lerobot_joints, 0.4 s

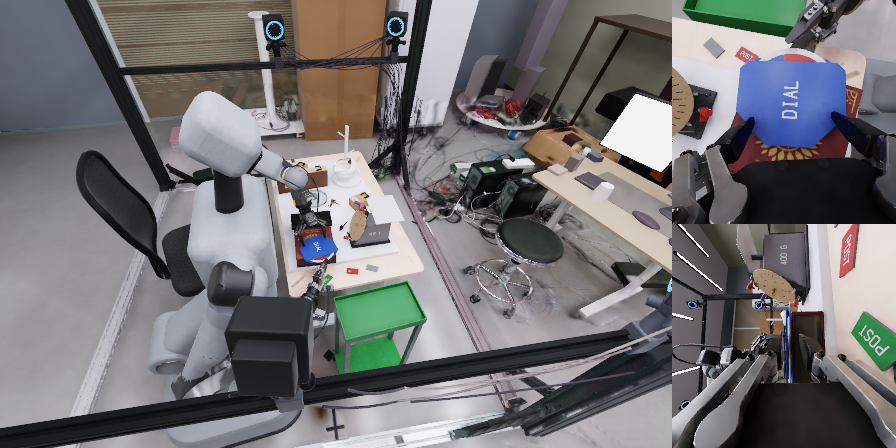R joints -93 74 4 104 80 -24 -23, 273 117 57, 52 85 0, -1 1 -100, 26. L joints -51 13 111 -131 -26 30 44, 249 227 65, 14 -43 -89, -95 -30 -1, 99. Camera 126 -650 1070, 17 68 -71, 97 -23 1
{"right_j1.pos": -92.8, "right_j2.pos": 73.7, "right_j3.pos": 3.9, "right_j4.pos": 104.3, "right_j5.pos": 80.1, "right_j6.pos": -24.0, "right_j7.pos": -23.4, "right_grip.pos": 25, "left_j1.pos": -51.1, "left_j2.pos": 13.4, "left_j3.pos": 110.7, "left_j4.pos": -131.4, "left_j5.pos": -26.1, "left_j6.pos": 30.1, "left_j7.pos": 44.2, "left_grip.pos": 98}

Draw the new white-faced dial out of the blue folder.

{"right_j1.pos": -91.1, "right_j2.pos": 72.0, "right_j3.pos": 0.9, "right_j4.pos": 103.8, "right_j5.pos": 81.5, "right_j6.pos": -22.1, "right_j7.pos": -22.8, "right_grip.pos": 0, "left_j1.pos": -50.9, "left_j2.pos": 13.5, "left_j3.pos": 110.8, "left_j4.pos": -131.3, "left_j5.pos": -26.0, "left_j6.pos": 30.1, "left_j7.pos": 44.1, "left_grip.pos": 98}
